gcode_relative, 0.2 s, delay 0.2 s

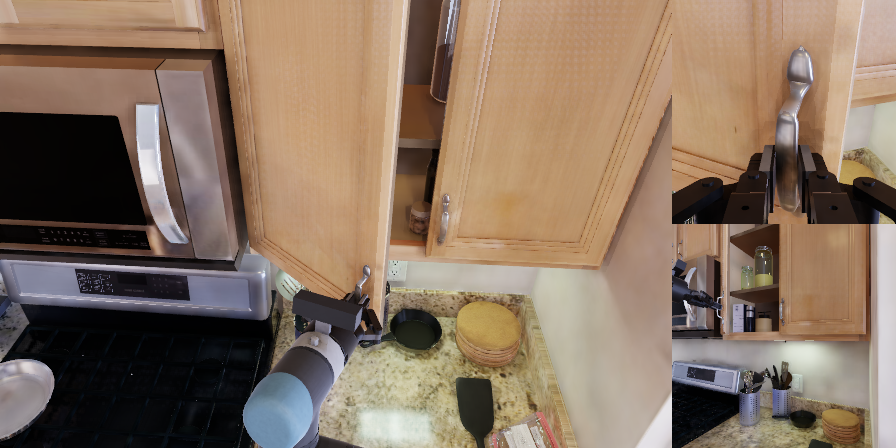R 477 10 601, 92 -29 -27, -30 -95 0, 13. Camera -120 -1 1214, 79 6 -60, 7 -100 0

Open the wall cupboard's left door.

G91 G1 X-6.0 Y8.0 Z0.0 A-0.1 B0.0 C-0.6 S0.0
